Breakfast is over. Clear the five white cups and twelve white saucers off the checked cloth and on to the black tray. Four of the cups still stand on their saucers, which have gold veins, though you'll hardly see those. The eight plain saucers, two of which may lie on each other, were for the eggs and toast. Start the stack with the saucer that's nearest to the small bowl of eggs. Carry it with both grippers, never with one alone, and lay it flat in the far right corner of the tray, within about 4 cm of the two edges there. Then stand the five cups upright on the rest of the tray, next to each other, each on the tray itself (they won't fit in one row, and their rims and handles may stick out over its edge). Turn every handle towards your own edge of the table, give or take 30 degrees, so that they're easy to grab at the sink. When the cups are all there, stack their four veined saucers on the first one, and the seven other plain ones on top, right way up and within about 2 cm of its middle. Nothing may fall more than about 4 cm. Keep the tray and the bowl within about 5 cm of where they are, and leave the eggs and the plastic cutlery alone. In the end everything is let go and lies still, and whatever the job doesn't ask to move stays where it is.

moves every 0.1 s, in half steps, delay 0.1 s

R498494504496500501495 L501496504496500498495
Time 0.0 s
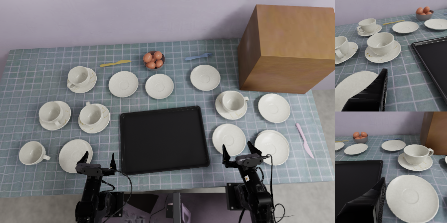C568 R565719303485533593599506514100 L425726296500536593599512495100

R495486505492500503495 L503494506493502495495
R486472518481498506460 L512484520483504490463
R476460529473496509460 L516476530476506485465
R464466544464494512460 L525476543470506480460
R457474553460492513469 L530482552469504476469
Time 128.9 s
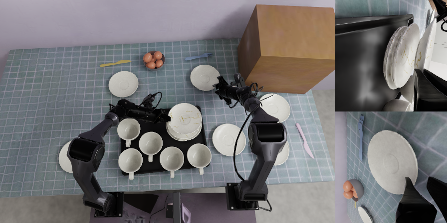C568 R554743379468577556538564434029 L498734335584555498555416500004

L500494498
hold
hold
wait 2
R499504504500500500506 L500506500
R497510508500500500506 L498512500
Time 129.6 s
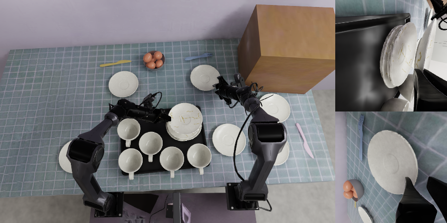C568 R554743379468577556538564434030 L498733335584554498554416499004

R492518515 L498524498
R491524523 L499538496
R491524525 L498546498
R493524523 L498550502
R496520518 L496546503
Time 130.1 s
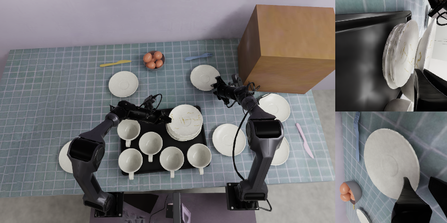C568 R553748381468577555538564433034 L499736334585553497553415497004

R498516514 L496538503
R501508510502500498488 L494530503
R503502508502500498488 L493524505
R503500506502500498471 L494524503495496507514
R503498508502500498477 L494524501495498511510
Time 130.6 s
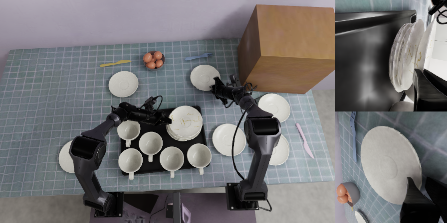C568 R552750382467577555538564433016 L499739334585553497553415496006

R503498506502500498491 L494524501495498522506
R504504502500500498495 L494524499498498530500
R504504502500500498495 L492522503501496538500
R504504502500500500495 L487516506505494541500
R502492502502500500495 L470512510504494533500
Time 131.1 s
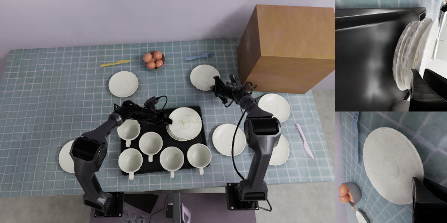C568 R552750383467577556539564434006 L499740333576565496565424497014

R502482500506500503495 L456510513503494523500
R500454502511500509495 L450488514504494513500
R498428504516500514495 L450466512503494508500
R488414484518492516495 L443456519503486504507
R478414463516484516500 L436458528504478502507
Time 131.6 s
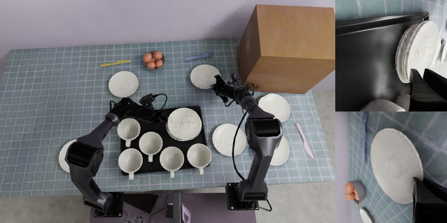C568 R552745384466573559537569437004 L492735335569572500572431496016

R469430442512476516500 L426478539504470501513
R464436433510472513500 L420498544502466502510
R464436435510474513500 L418516546498464502506
R466436437511474511498 L417524550496460501500
R465438439511476511498 L417528552496460501500
